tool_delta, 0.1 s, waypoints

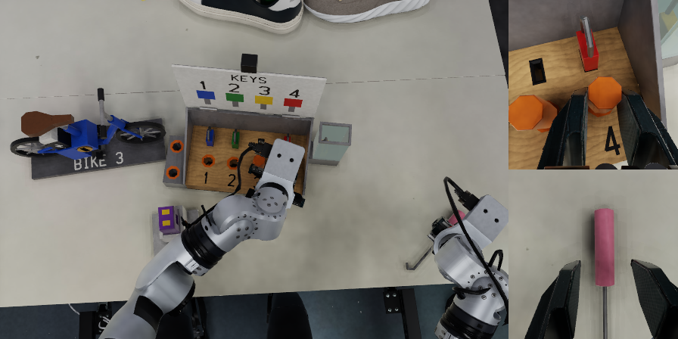R 340 792 107, 34 86 37, 73 1 -69, 39. L 54 779 221, 24 70 67, 94 2 -35, 20. Camera 835, 0 96 27, 100 0 0

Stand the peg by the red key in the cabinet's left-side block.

R500499500501500500501 L513500488500501499480
